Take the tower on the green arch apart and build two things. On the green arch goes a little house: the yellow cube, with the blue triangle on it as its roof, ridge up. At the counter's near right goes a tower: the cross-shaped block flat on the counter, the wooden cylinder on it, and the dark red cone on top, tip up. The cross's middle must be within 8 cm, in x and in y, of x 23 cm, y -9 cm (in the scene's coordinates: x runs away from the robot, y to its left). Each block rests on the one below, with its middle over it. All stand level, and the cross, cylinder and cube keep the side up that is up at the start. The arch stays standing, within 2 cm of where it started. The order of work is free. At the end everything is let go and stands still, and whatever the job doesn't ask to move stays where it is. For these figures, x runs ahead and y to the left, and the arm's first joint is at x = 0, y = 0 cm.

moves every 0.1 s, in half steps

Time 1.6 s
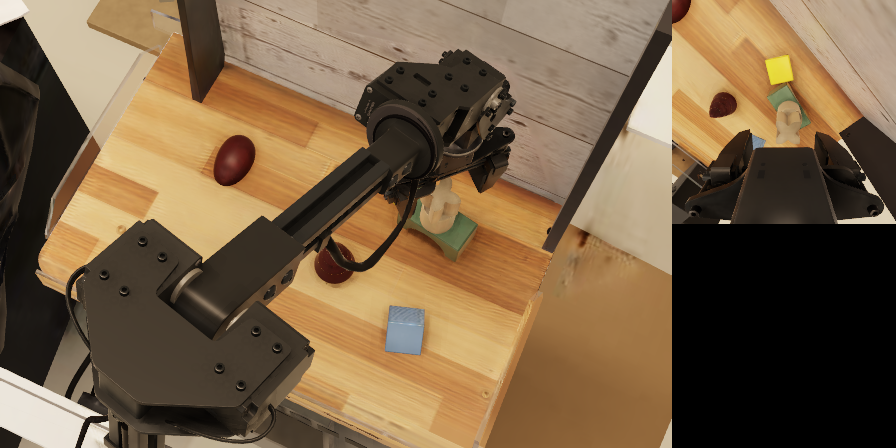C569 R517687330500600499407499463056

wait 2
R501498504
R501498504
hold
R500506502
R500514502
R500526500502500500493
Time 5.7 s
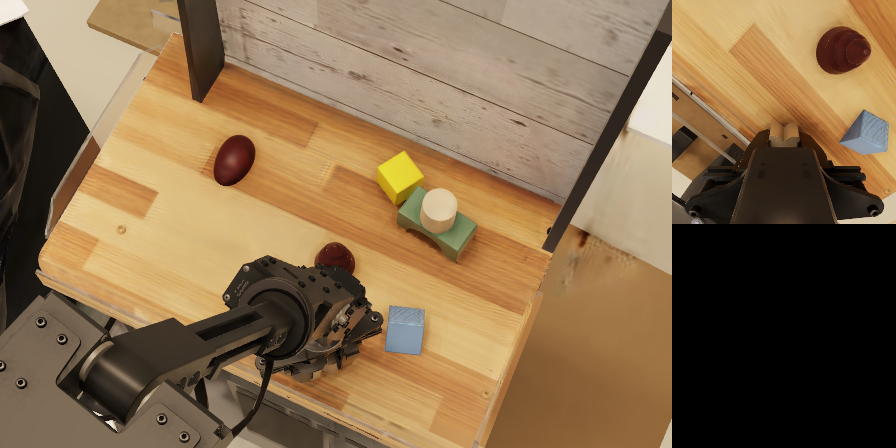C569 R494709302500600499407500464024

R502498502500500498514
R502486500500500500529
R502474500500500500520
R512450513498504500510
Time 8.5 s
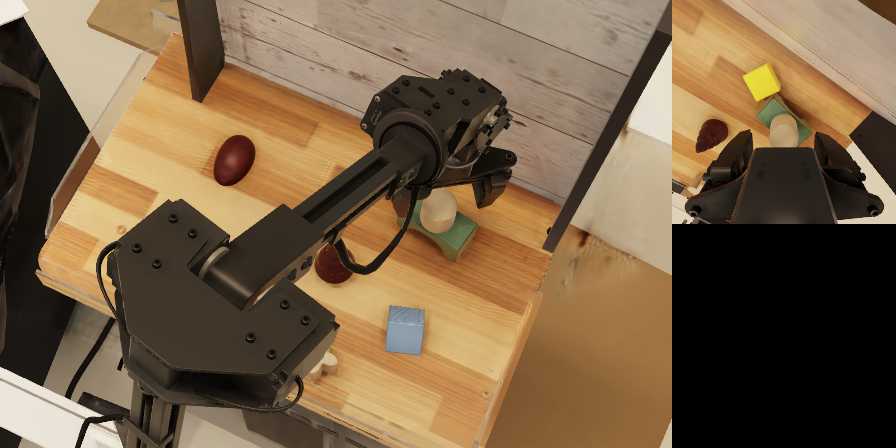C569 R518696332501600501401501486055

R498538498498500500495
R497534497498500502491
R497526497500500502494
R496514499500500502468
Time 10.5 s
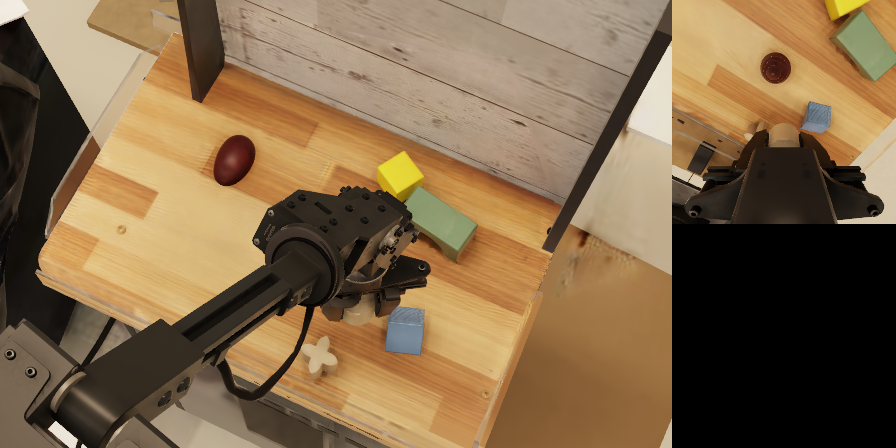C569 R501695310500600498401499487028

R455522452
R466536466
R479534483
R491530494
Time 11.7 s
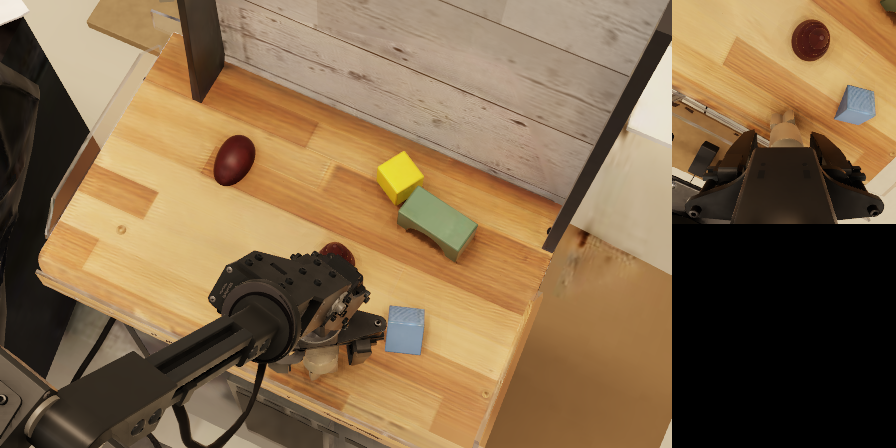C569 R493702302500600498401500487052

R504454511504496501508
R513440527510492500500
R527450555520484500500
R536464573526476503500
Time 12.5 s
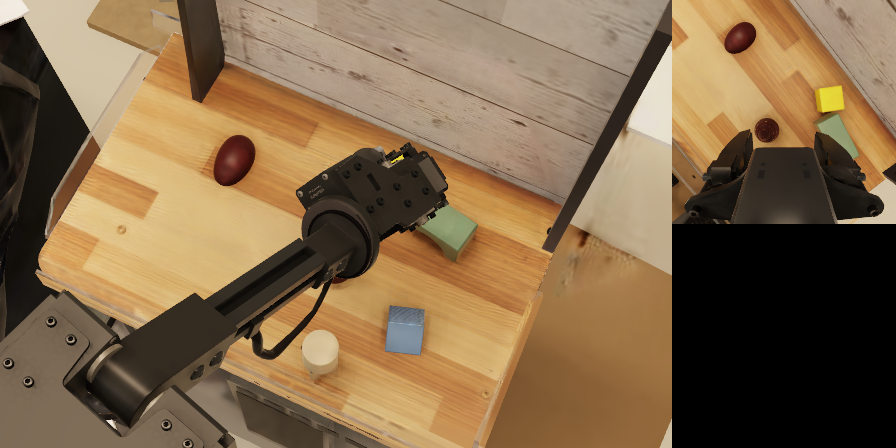C569 R503691329485594530411501454056

R538510570520480510500
R530522553514484511500
R517526528507490508500
R509528508
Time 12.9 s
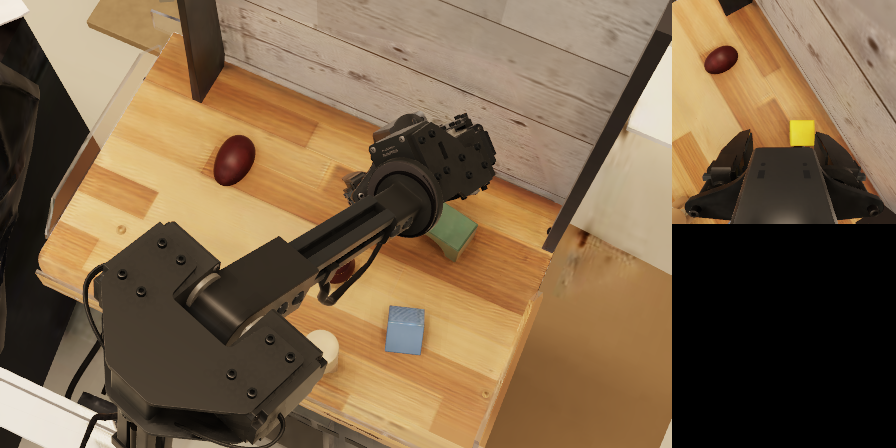C569 R507695338476590535416499445056

R504514501
R506504501
R506498501
R506498501
R506498501
R504498501
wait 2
R504498509
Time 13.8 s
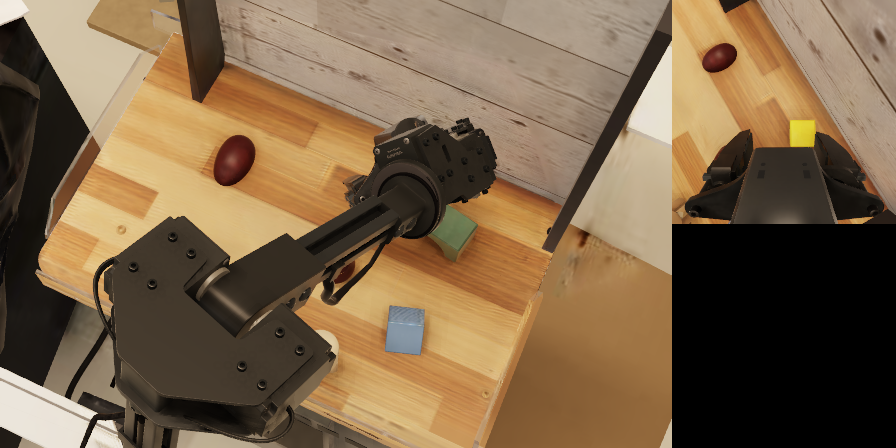C569 R507696338476590535416499445056

R506496520
R507510526
R505524526
R501528515
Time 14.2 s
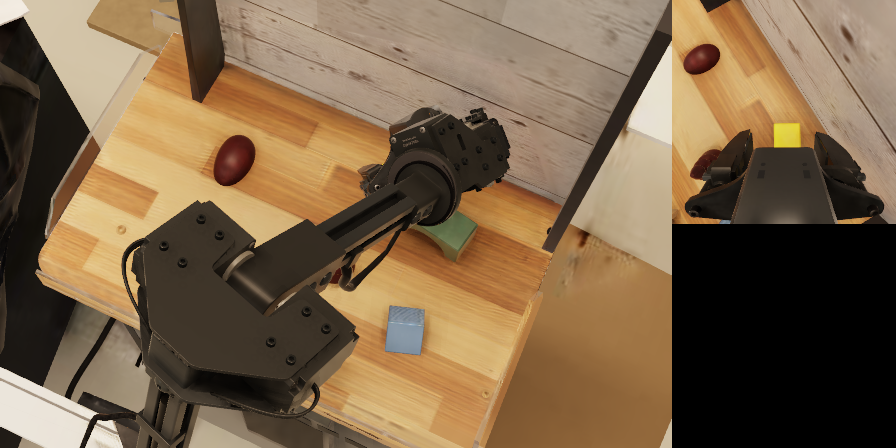C569 R510699341477590536415499447056

R498524508
R495512505
R495504505
R495500503
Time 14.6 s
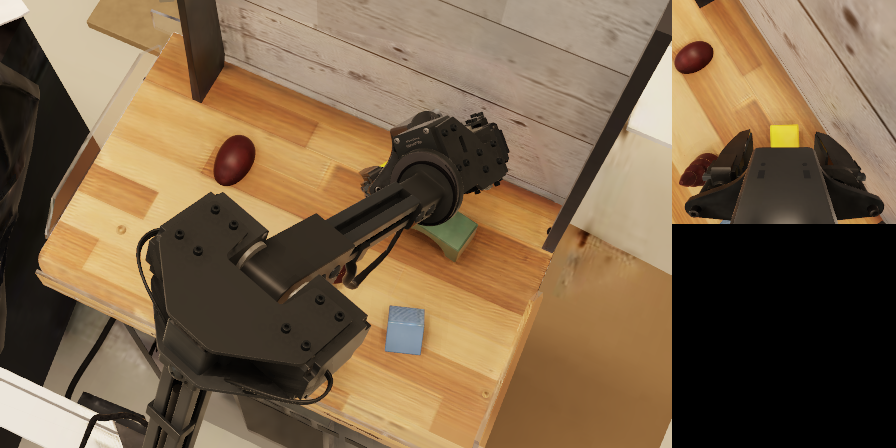C569 R511701342477590536415499447056

R495500503
R495500503
R495500503
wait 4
R500502500
R502506500
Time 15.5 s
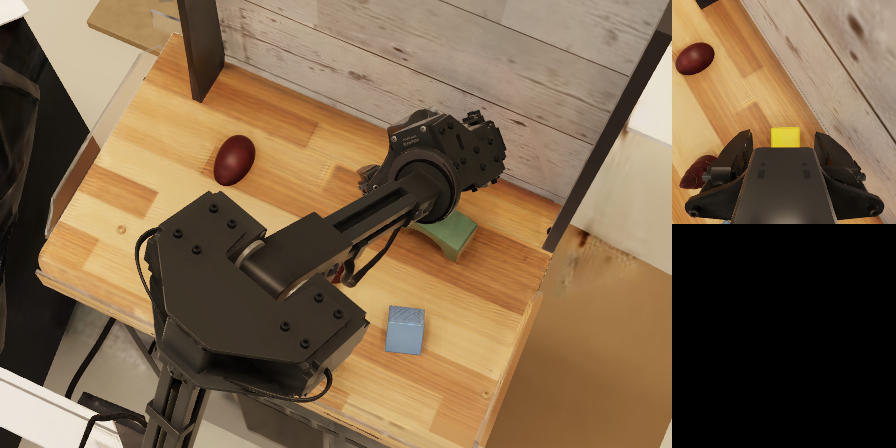C569 R510701342477590536415499447056

R500514500
R500518500
R500522500500500500496
R498524498
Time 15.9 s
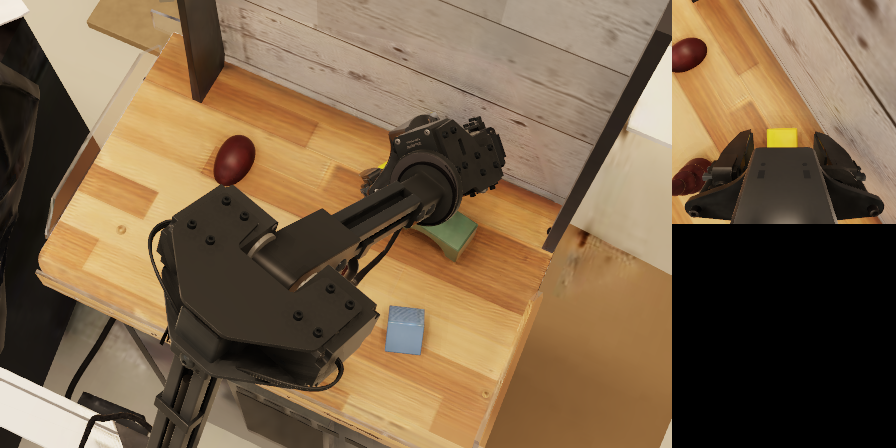C569 R511705343477590537416501446054

R498524498500500500494
R498522498
R497518497
R497514497
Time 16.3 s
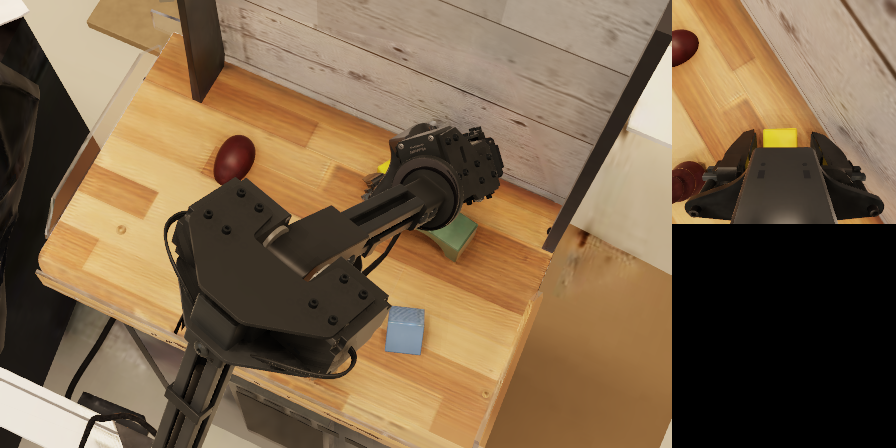C569 R511708343478590537416501447049

R497508497500500502469
R497506495500500502469
R499504496500500502482
R498502498498500502490
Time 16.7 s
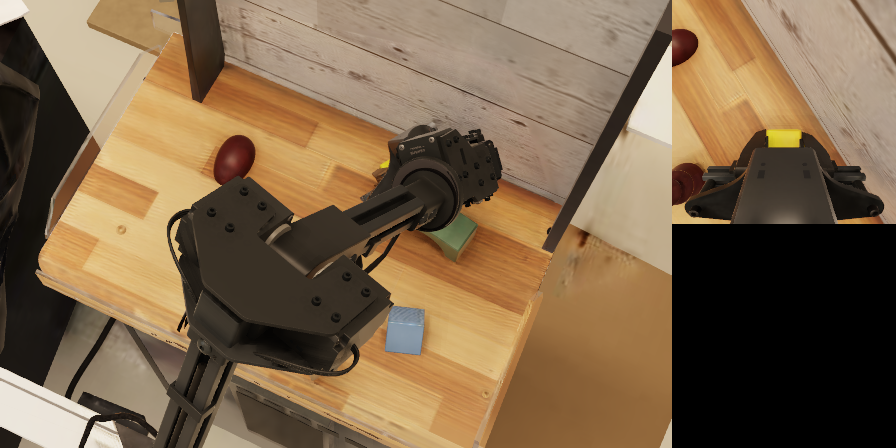C569 R511709343477590538416501446028

R497502495498500502490
R499502496500500500490
hold
R498502498
hold
R498488498
R500474498
R500454500500502502490
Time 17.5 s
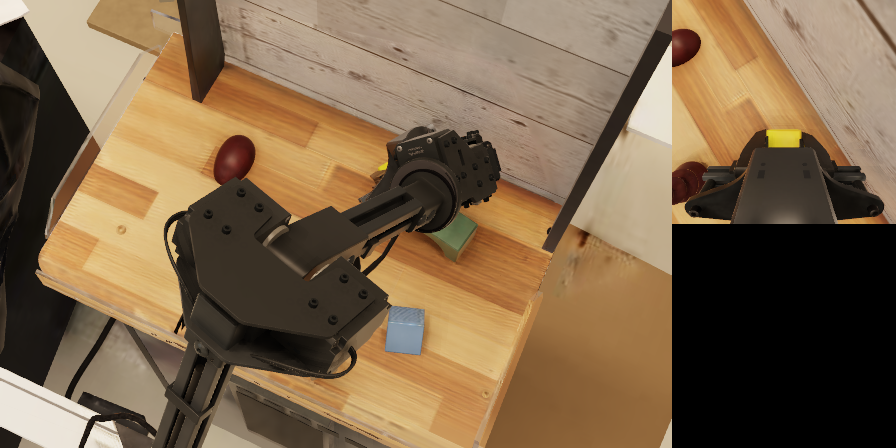C569 R510707343477590536415499447028

R500436500500504500490
R511436494503528497490
R519444488503552497490
R523466476501574496490
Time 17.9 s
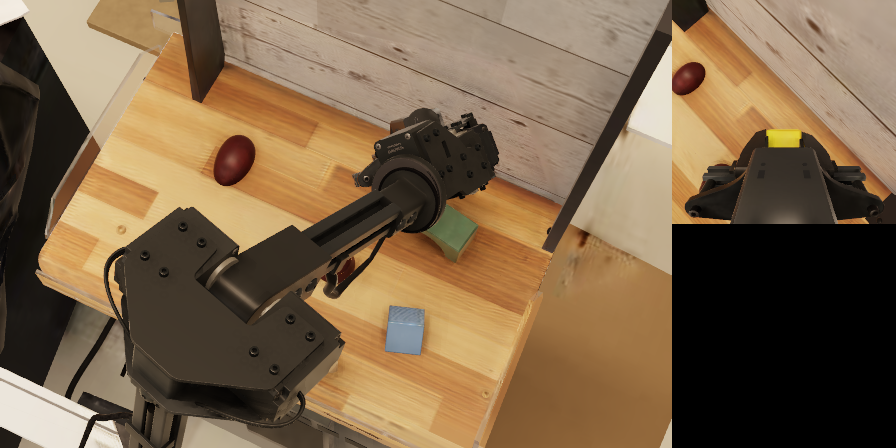C569 R511698341487590541404498473028

R526482473503590497490
R525492469502592498490
R523492468501588496490
R519502477501568496490
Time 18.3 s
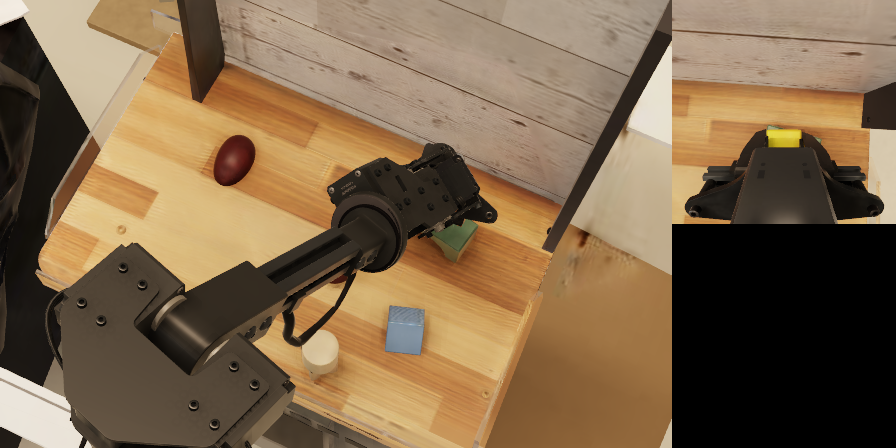C569 R518697333517591538409499541028

R514512484501550496490
R505520495500526498490
R500522502
R502514502
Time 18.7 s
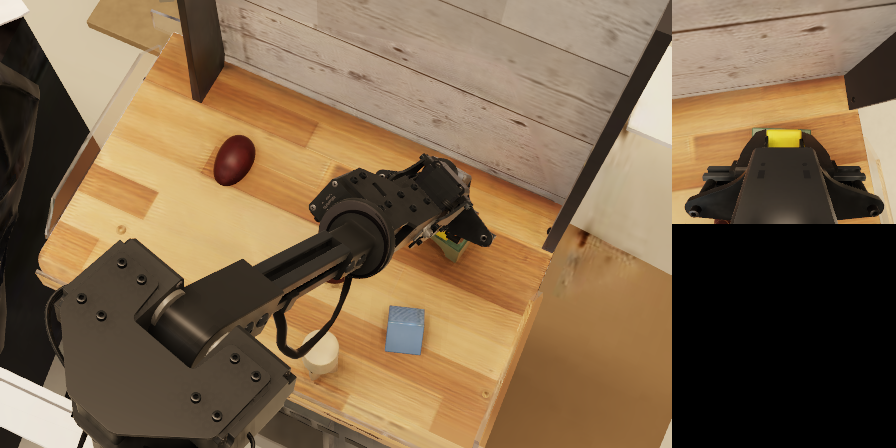C569 R519700332525590535417501556028

R500506502
R501498504
R501498504
R501498504
R501498504
R501496504
hold
R502498502500500500514
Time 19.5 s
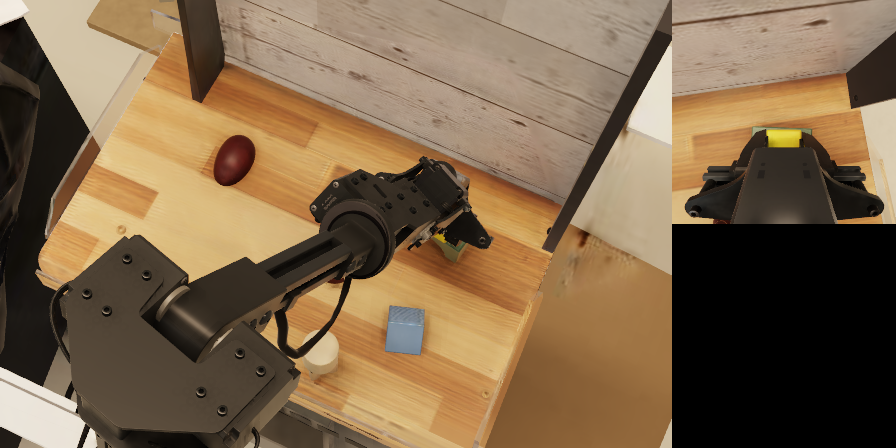C569 R519701332525590535417501556030

R500498502500500500514
R498488500500500500525
R498476498500500500516
R494460482492490507508
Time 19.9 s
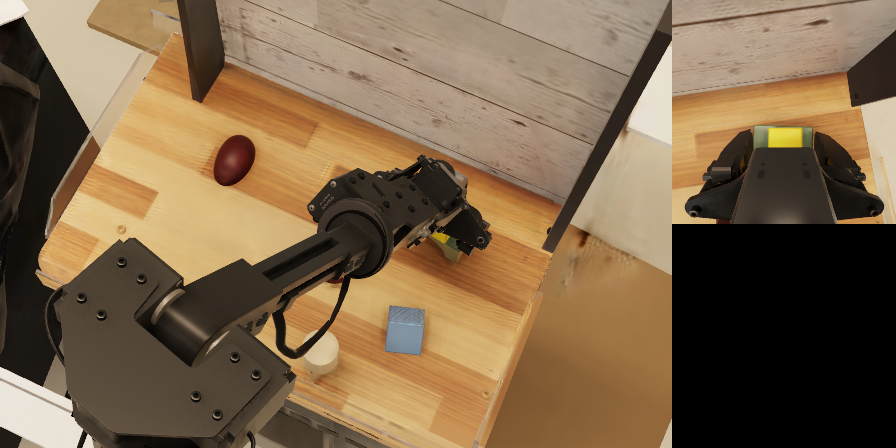C569 R517699331522592534416500554056

R491444467484482509500
R491450447475474511500
R490462432468464514500
R489502426465464513500
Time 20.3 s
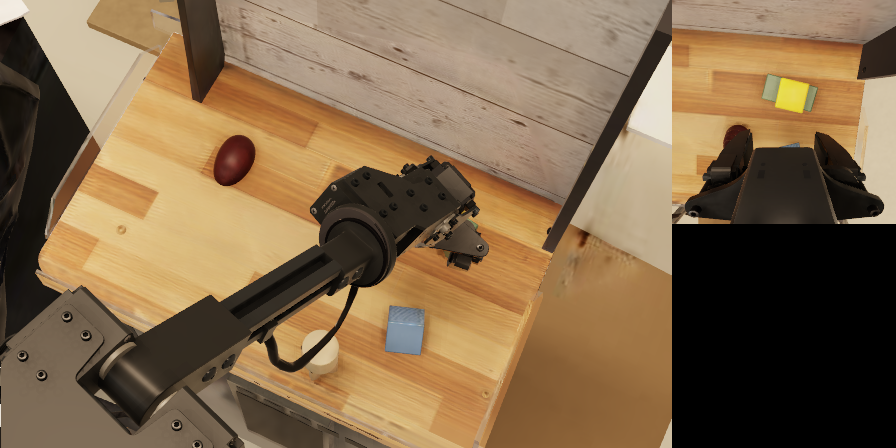C569 R513692321506598518405500532056

R489532426465466509500
R489552438470474508500
R488560450476480507500
R494552472485490503500
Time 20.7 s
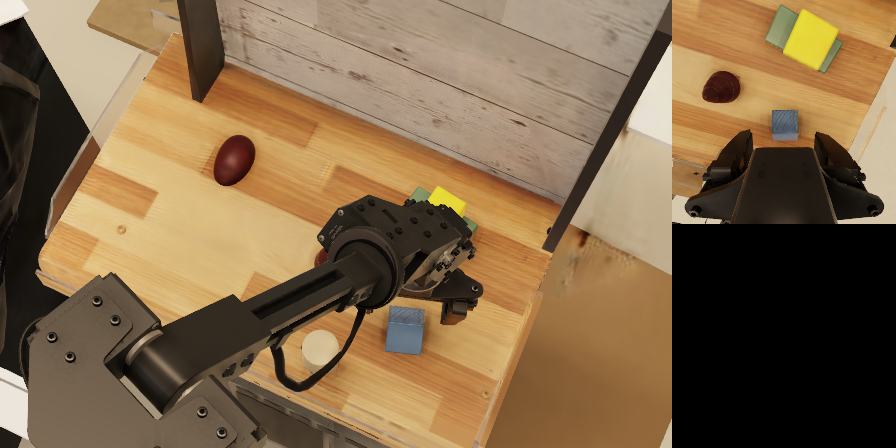C569 R511700311501600502401500514056

R499538487
R501520494
R501508494
hold
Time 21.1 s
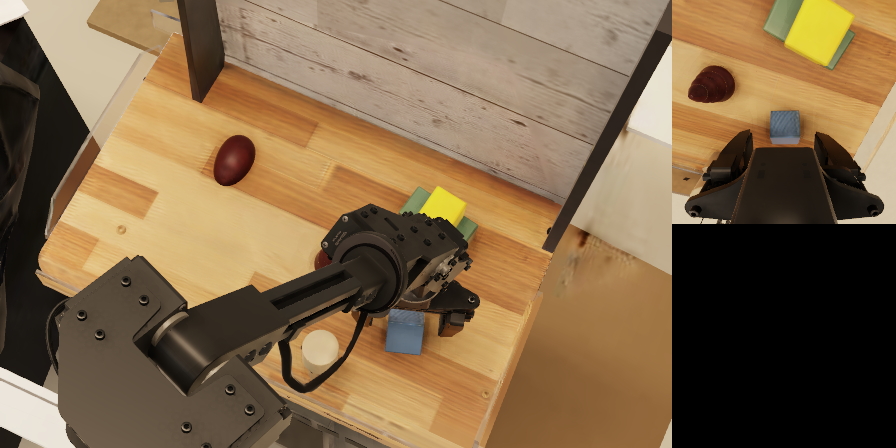C569 R511704310500600500401500513056

R501502496
R501502496
hold
R500508498
R500514498
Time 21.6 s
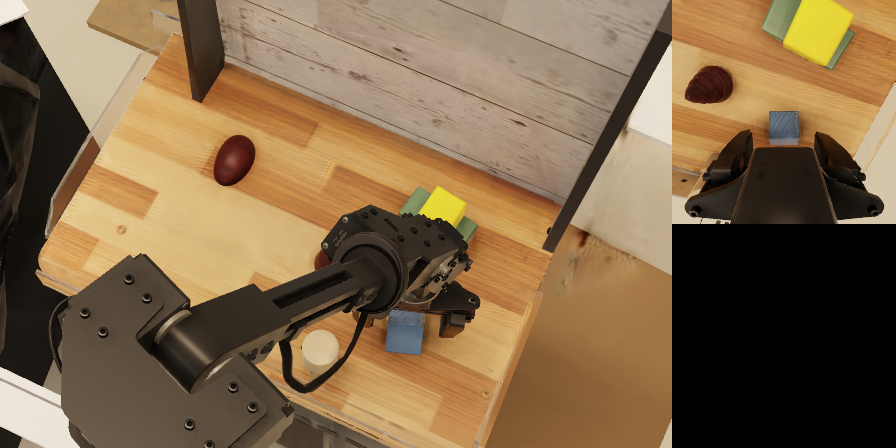C569 R511705310501600500401501513056

R498524498500500502496
R500528498
R498526498500500502492
R498520498500500502494
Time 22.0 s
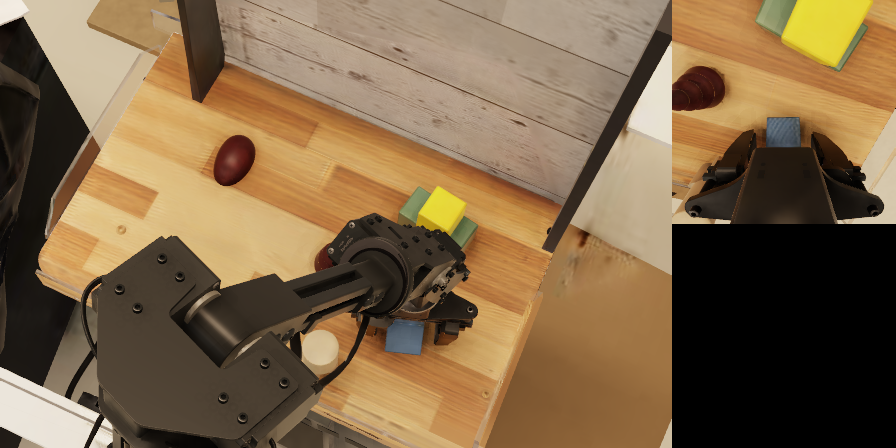C569 R511710310501600500401501513048

R498510500500500500468
R500504500500500500470
R500500500500502500484
R500500500500500502489
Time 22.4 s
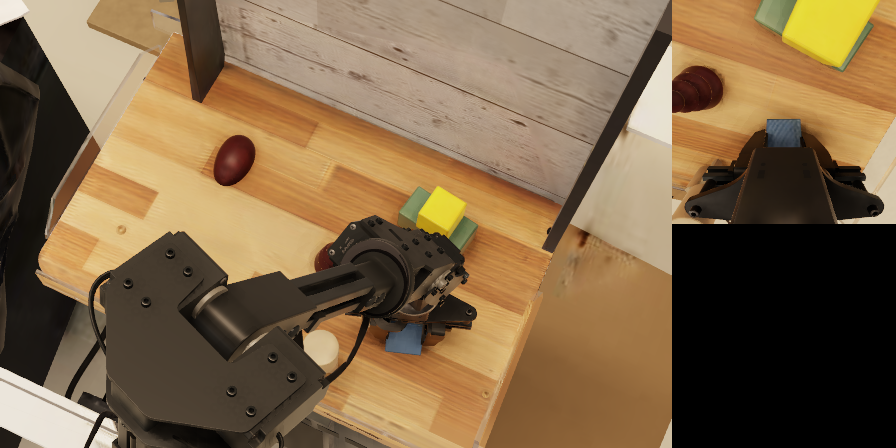C569 R511711309501600500401501513030

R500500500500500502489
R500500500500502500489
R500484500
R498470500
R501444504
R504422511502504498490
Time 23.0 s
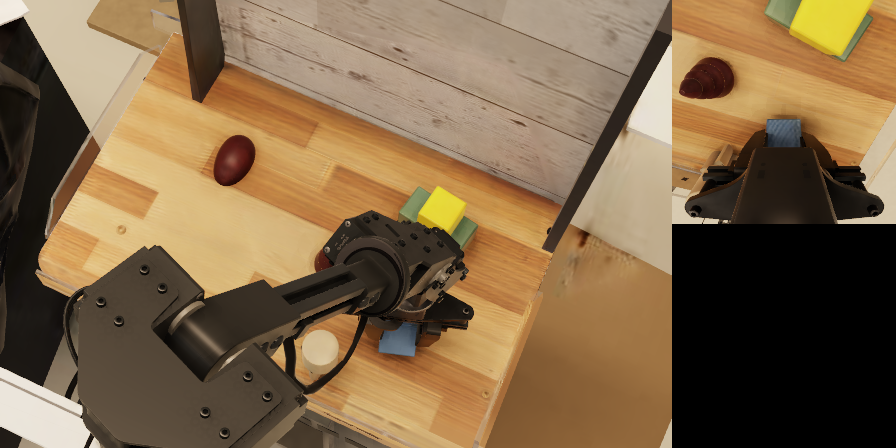C569 R510705309498600497401498514030

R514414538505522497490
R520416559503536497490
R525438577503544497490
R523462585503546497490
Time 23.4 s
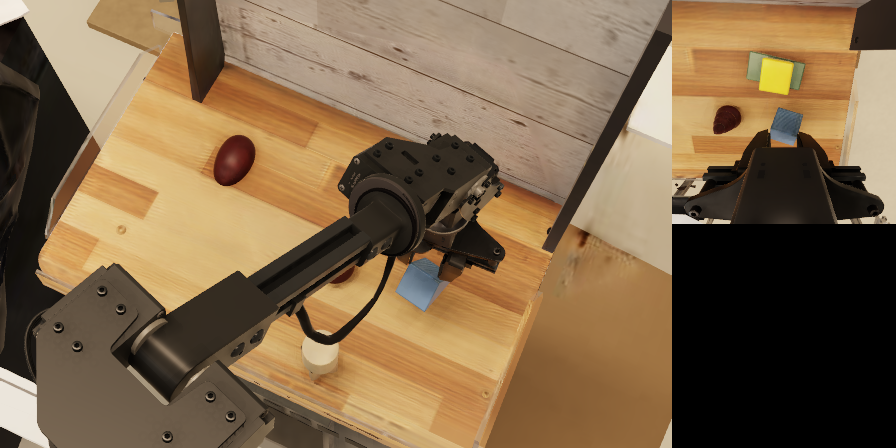C569 R515690320500600500411500545022

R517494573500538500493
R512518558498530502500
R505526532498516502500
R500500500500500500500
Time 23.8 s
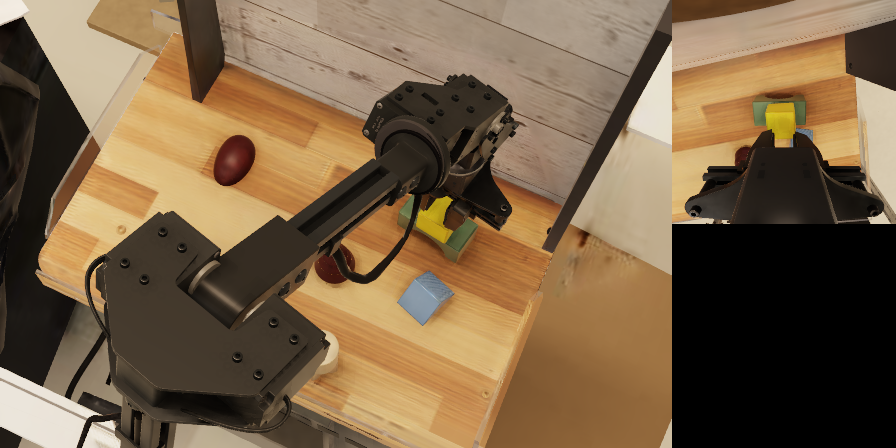C569 R518693329499600499420500561019

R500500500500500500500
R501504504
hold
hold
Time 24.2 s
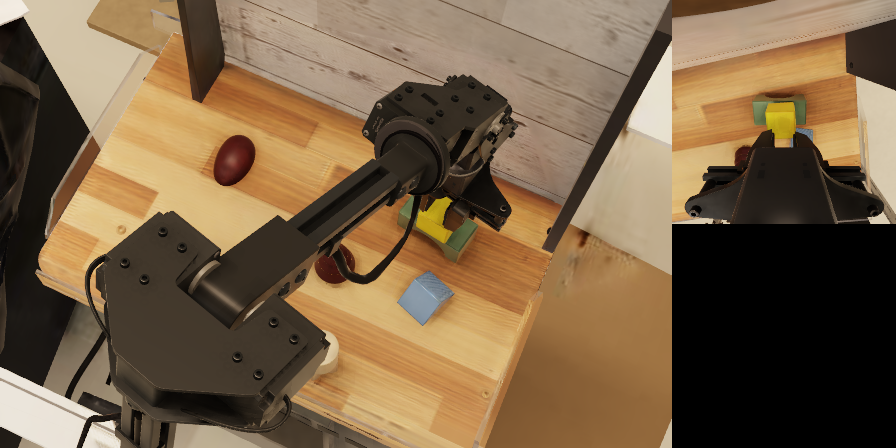C569 R518693329499600499420500560019

R499492487503504497538
R496484472508506493538
R494500452510510490524
R494514441515514487505
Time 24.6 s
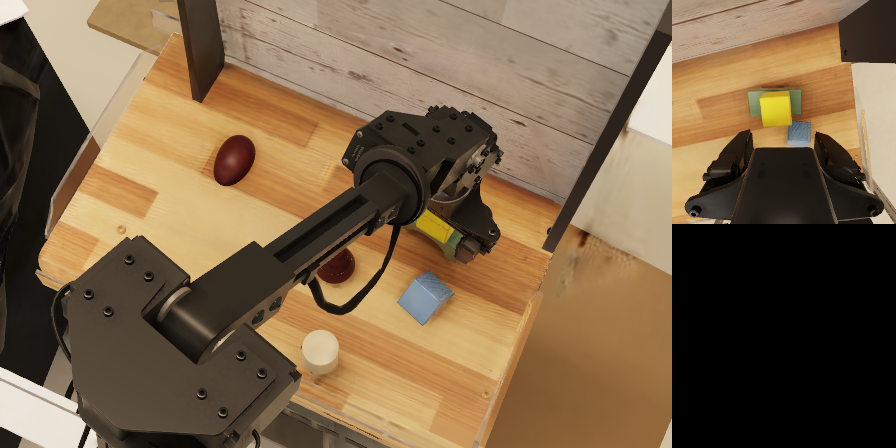C569 R516694323504600505423500563056

R495538446510514490500
R496552460508510493500
R496550481505504497500
R498540491
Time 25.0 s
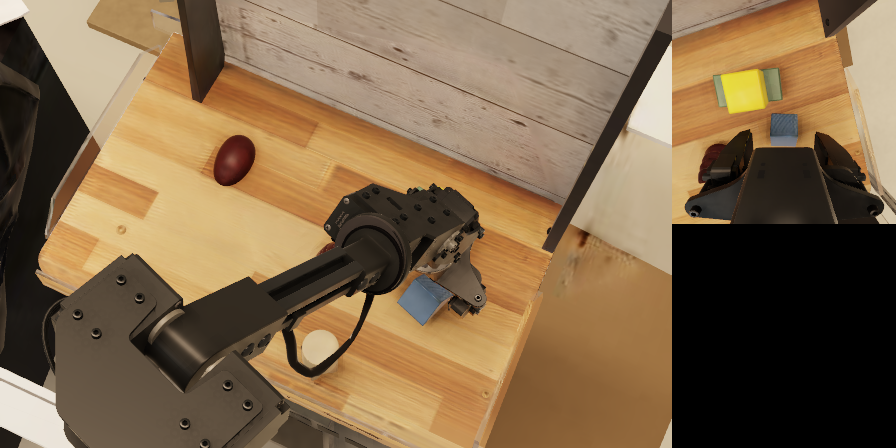C569 R516702317511599510427501568056

R498522498
R497508497
hold
hold
R498508498
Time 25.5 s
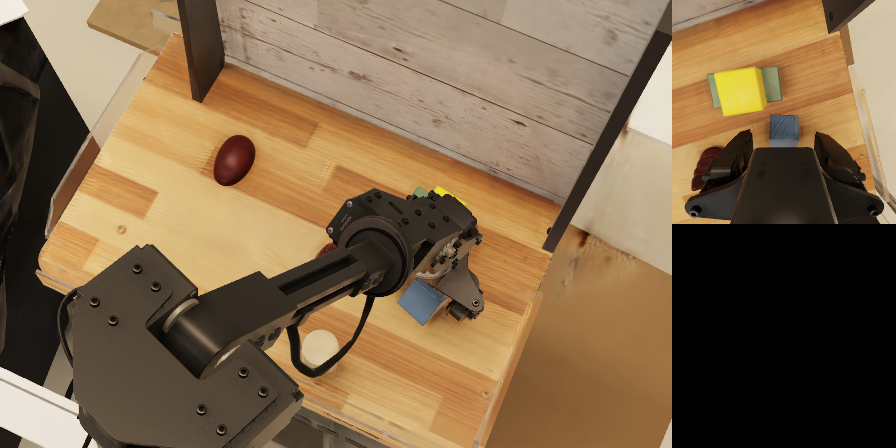C569 R516704317510599510427501568056

R498514498
R498524498498500502496
R500530498
R500528498500500500492
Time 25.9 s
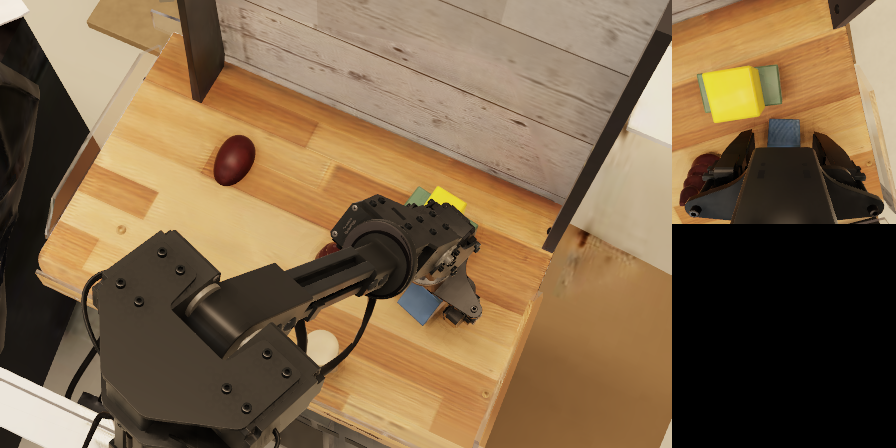C569 R516709317510599510427501568051

R498522500500500500494
R498512500500500502468
R498506500500500502470
R498502500500500500484
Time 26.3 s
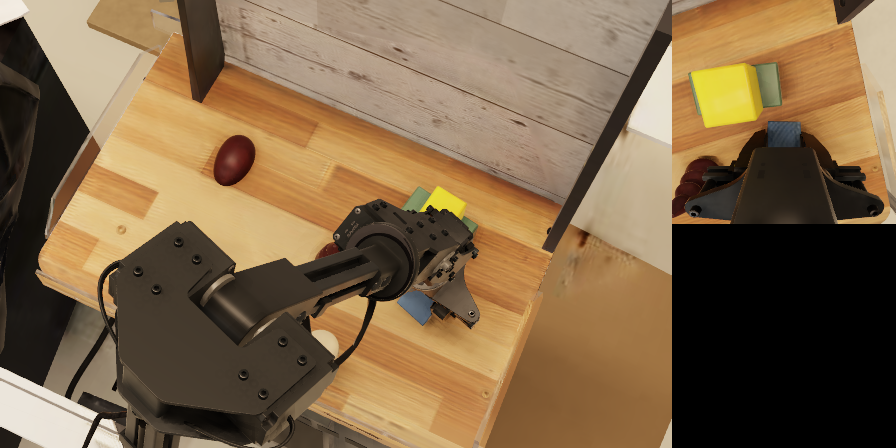C569 R516711317510599509427501568030

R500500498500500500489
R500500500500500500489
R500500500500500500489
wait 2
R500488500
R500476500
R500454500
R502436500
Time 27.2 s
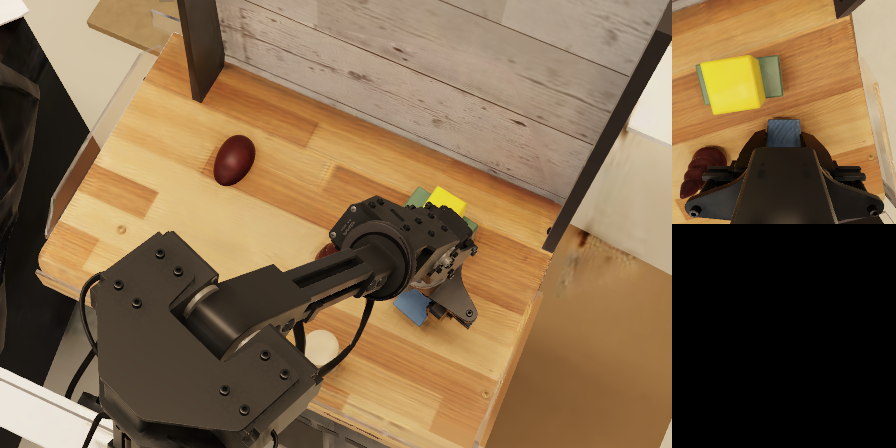C569 R515706316508599508426500568025

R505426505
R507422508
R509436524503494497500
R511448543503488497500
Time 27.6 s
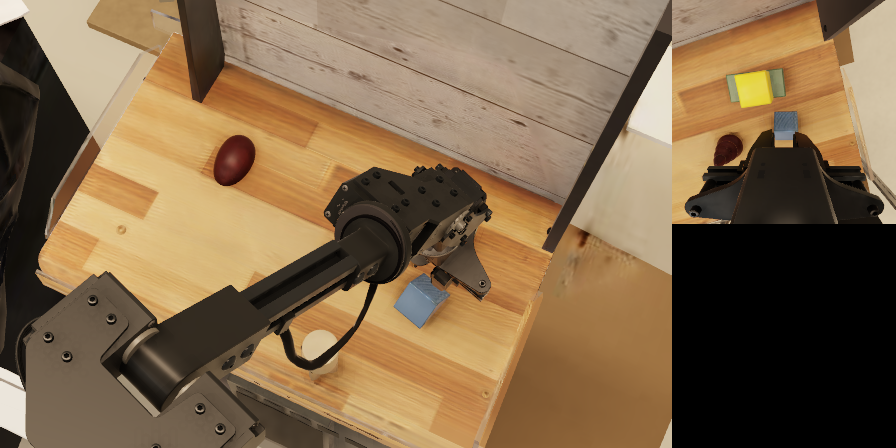C569 R516694319508599509426500568019

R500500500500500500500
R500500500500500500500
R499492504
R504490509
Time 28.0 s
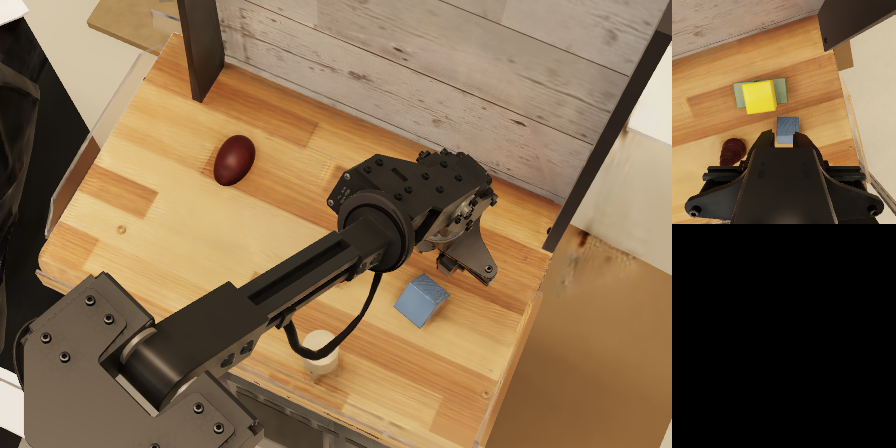C569 R517692320509599510426500567019

R500496502
R500496502
R499516494498498500538
R497538485498498498538
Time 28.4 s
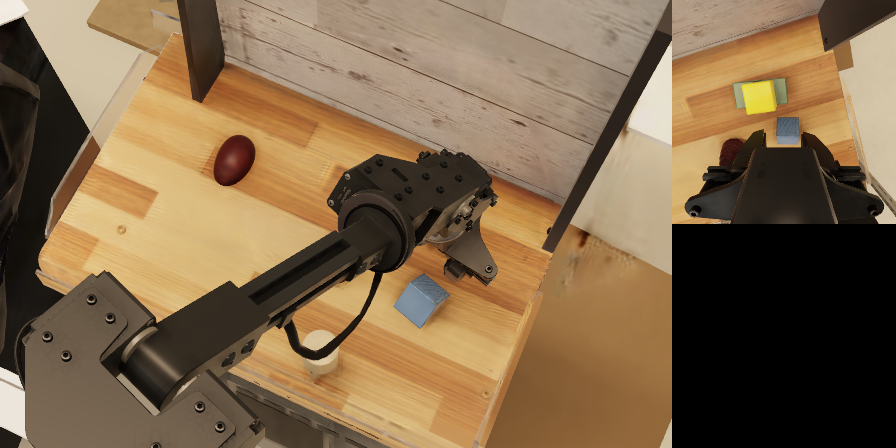C569 R517694320509599511426500567042

R494550478498496498524
R490552471498496502505
R494538482
R498528489
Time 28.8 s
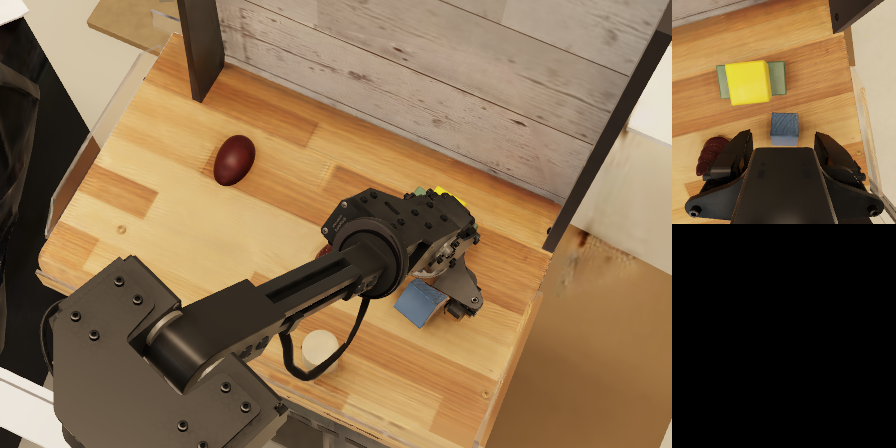C569 R515702317509599510423501564056

R500516498
R500506498
hold
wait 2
R500508498
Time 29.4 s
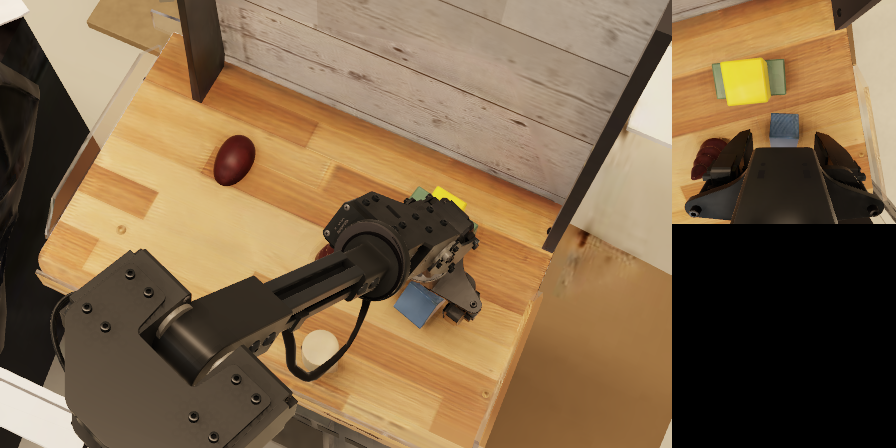C569 R515704316509599510423501564056

R500516498
R498528498498500500496
R498534498
R497530497500498502492
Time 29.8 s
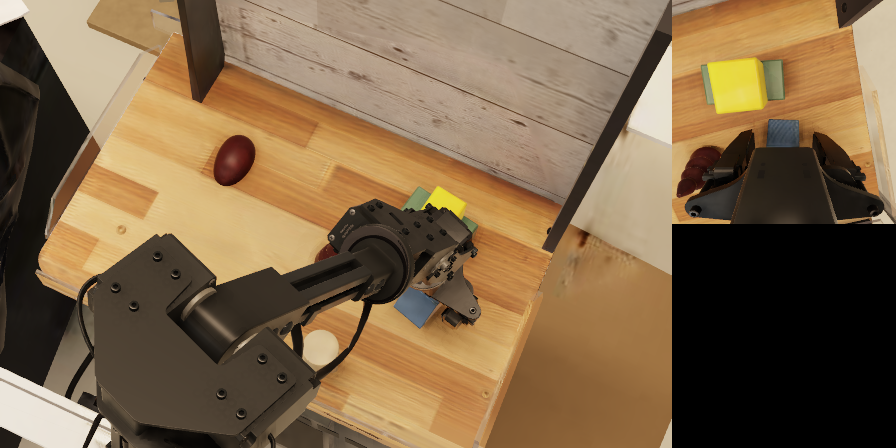C569 R515709316510599510423501564051

R497524497500500502494
R498514500498500502473
R500506498498500500476
R498502500500500500488
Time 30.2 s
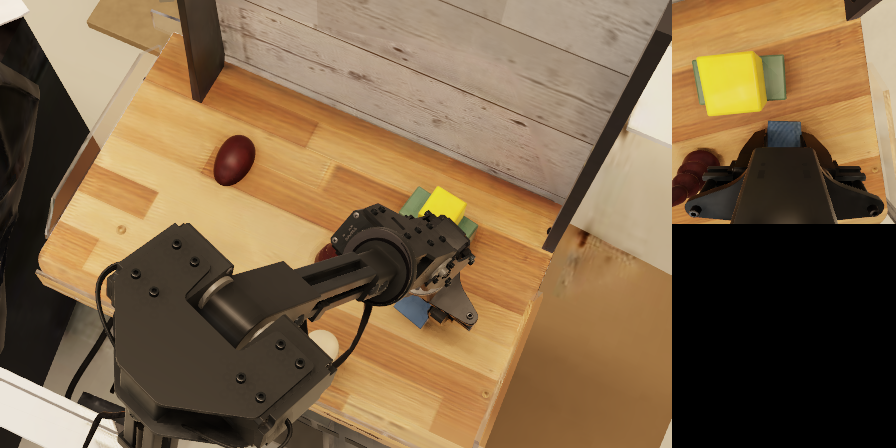C569 R515711316509599510423501564030

R500500500500500500493
R500500500500500500493
R500500500500500500494
R500496500500500500504
R500492500
R500488500
R500484500
R498484500
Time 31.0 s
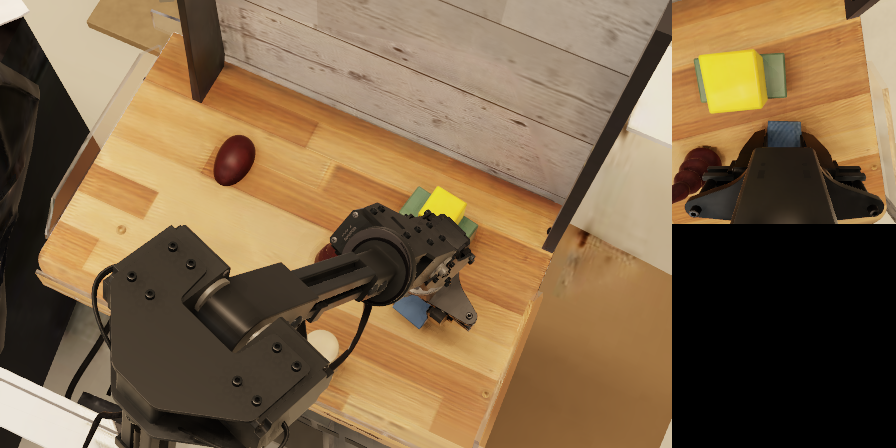C569 R515710316508599509423500564030

R500484500
R500490500
R500494500
hold
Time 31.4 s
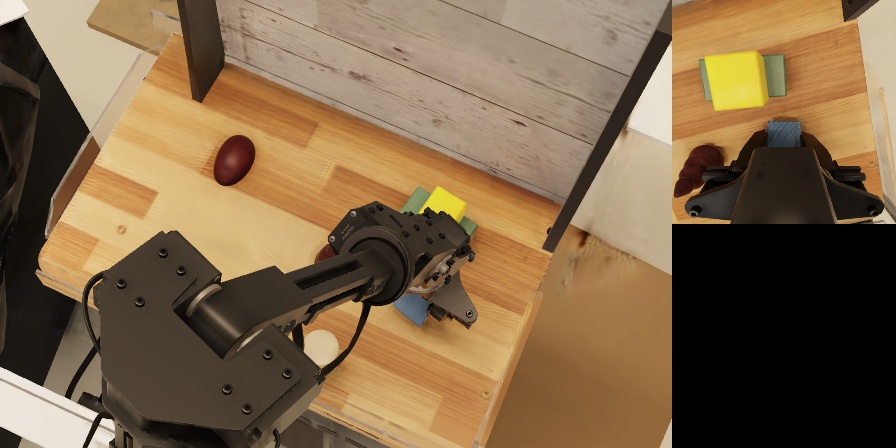C569 R515709316509599510423500564030

R500496500
hold
hold
hold
hold
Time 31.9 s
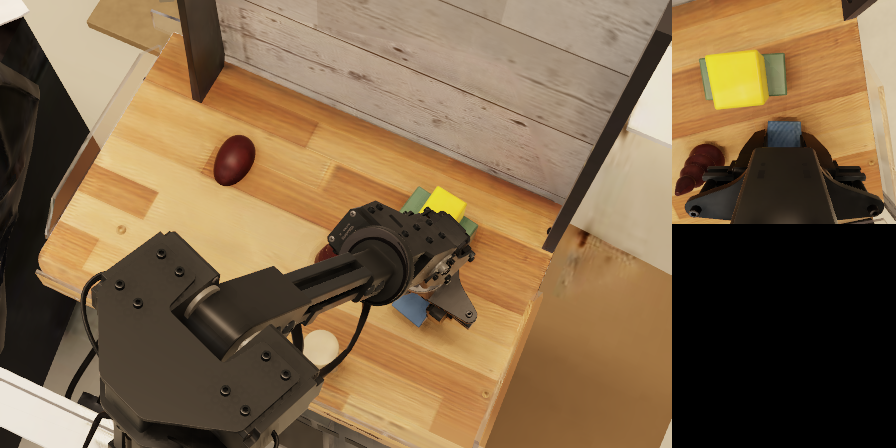C569 R515709316508599509423500564030

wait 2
R500492500
R500484500
R502472500
R504460501
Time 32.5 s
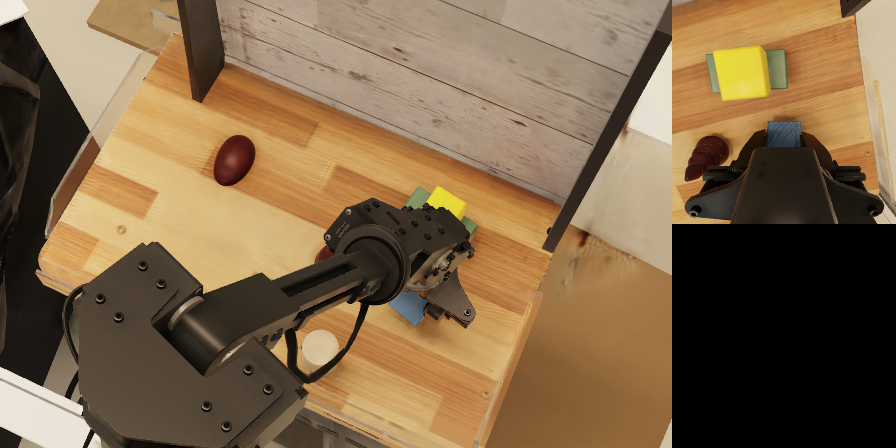C569 R514705315507599508423500564030

R505450505
R505446507
R508446520503496497500
R510448531503492497500
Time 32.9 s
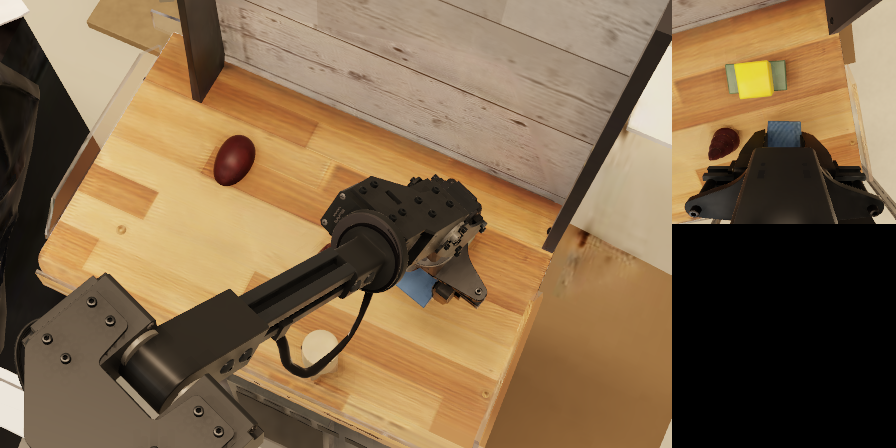C569 R515695317507599509423500564030

R511458543503490497500
R512466548500490498500
R510492551500488500500
R508516551500488500500
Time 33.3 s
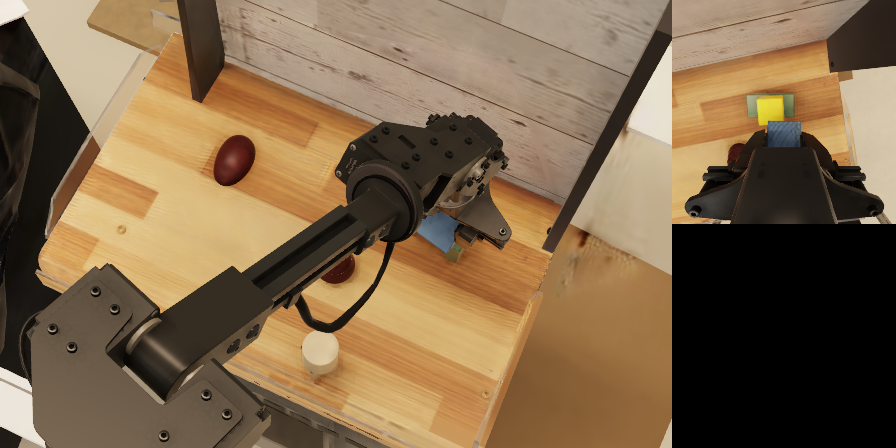C569 R518689326509599511420500560030

R504532540498490500500
R503534533500492500500
R501528523
R499522512
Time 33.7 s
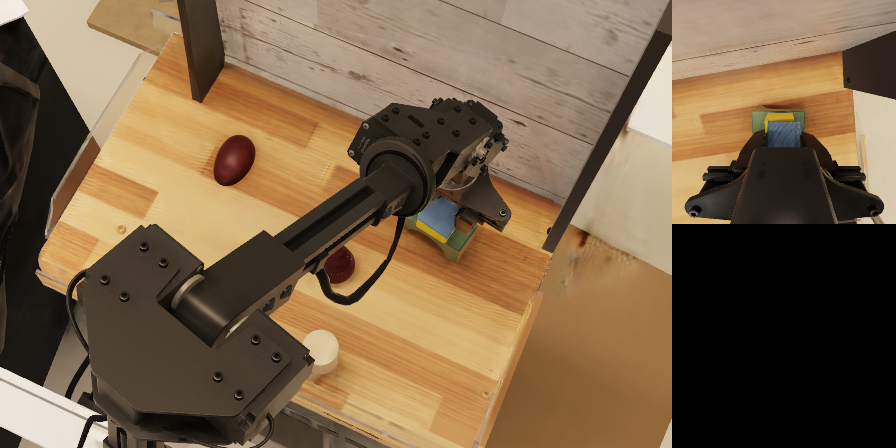C569 R519694330507599510418500557030

R498514508
R499506506
R499504506
R499504506
R499504506
R497506503
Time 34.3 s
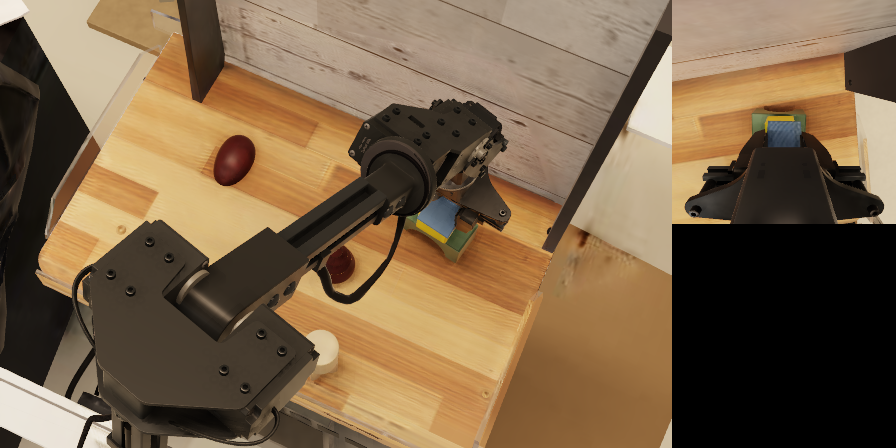C569 R519695330508599510418501557030

R499504504
hold
hold
hold
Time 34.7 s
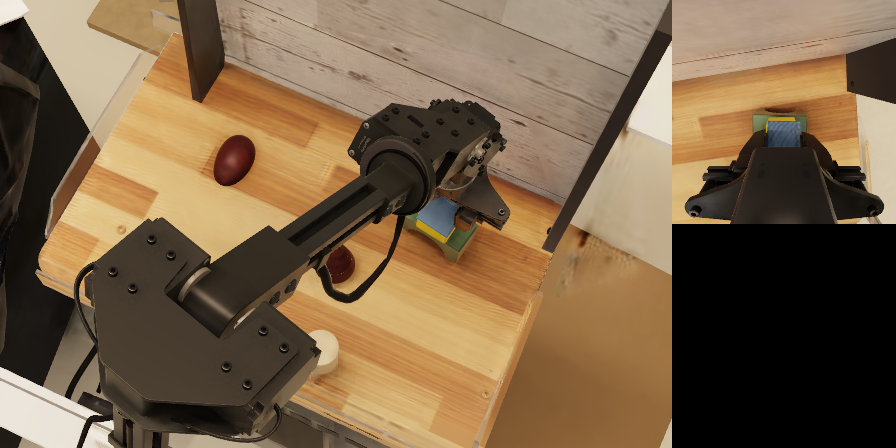C569 R519696331508599510417501556030

hold
R500500500500500500514
R500498500500500500514
R500486500500500500522
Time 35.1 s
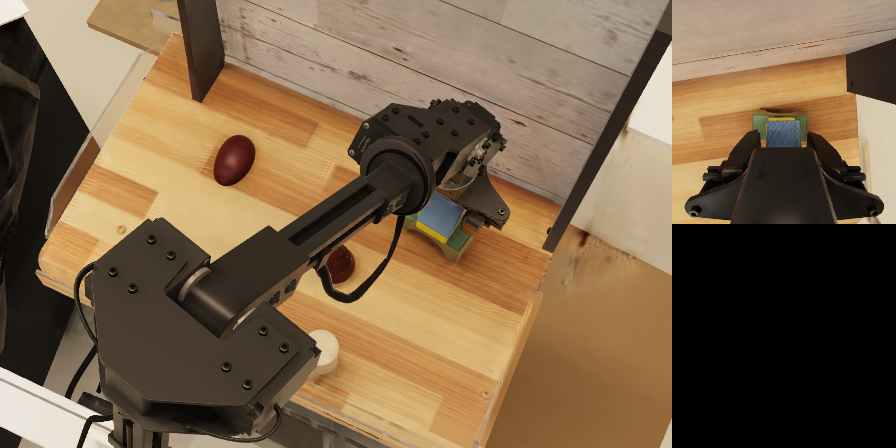C569 R519696331508599510417501556046

R500474500500500500514
R493454496498498500507
R483438494498494502500
R461440490495484503500
